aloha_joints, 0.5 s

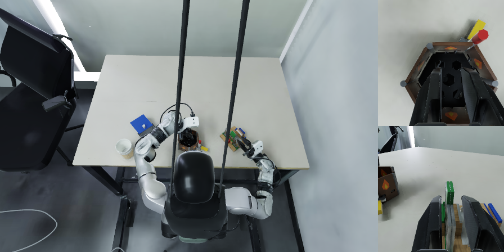R joints -5 -37 -12 13 40 -5 53, 315 -225 93, 81 59 -2, 59 -81 -1, 18. L joints -85 36 -61 25 -25 44 -65, 341 9 92, 4 -51 -86, -100 -9 1, 19. Camera -163 33 1019, 51 -1 -86, 1 -100 2
[-1.476, 0.631, -1.059, 0.428, -0.441, 0.772, -1.138, 0.23, -0.084, -0.644, -0.215, 0.225, 0.698, -0.083, 0.921, 0.22]

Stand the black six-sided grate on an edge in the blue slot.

[-1.453, 0.649, -1.063, 0.409, -0.437, 0.761, -1.125, 0.24, -0.084, -0.644, -0.215, 0.225, 0.698, -0.083, 0.921, 0.22]
